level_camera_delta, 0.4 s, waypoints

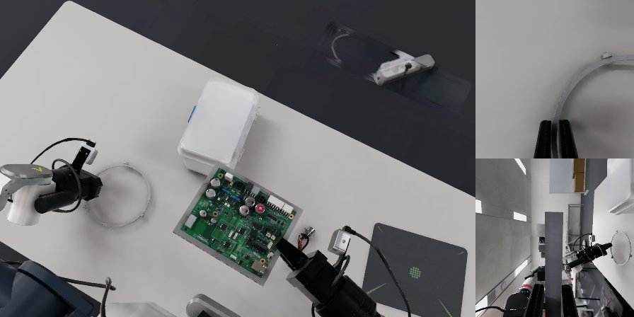R 80 774 110, -73 -7 68, -7 100 4, 15. L -401 1070 335, 20 89 41, 91 -1 -42, 5. Camera 1102, 0 94 35, 100 0 0

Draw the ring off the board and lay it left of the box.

R512513565508512518485 L500500500500500500495
